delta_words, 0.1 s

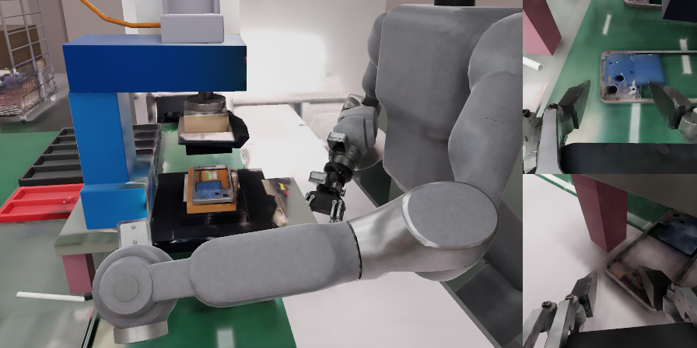R 101 498 778, -42 59 -69, -85 0 52, 50. L -207 493 609, -24 62 75, 95 1 30, 66. Camera 514, 0 40 92, 100 0 0

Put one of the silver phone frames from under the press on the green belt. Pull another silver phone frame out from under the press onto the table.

R left 5 down 8 near 5 tipaway 0 close 1 L right 1 down 10 away 2 tipnear 1 close 1
